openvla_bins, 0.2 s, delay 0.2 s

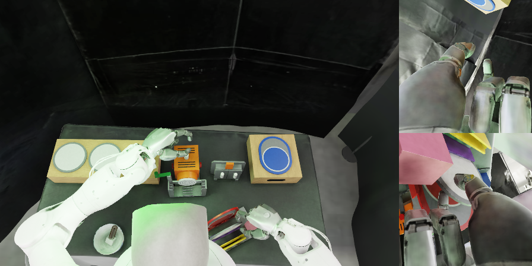R 153 342 1070, -49 41 77, 32 91 -28, 22, tips -46 -79 197, -44 -108 196, -26 -78 97, -6 -80 91, 13 -87 80. L -37 41 1024, 76 19 63, 5 -97 22, 26, tips -45 79 194, -44 113 194, -25 78 97, -4 81 92, 15 85 82. Camera 1220, 2 -48 -88

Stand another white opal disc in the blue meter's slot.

132 125 126 128 128 128 89 128 128 128 128 128 128 128 128 128 128 128 128 128 128 128 128 128 128 128 128 128 76 128 128 128 128 128 128 128 128 128 128 128 128 128 128 128
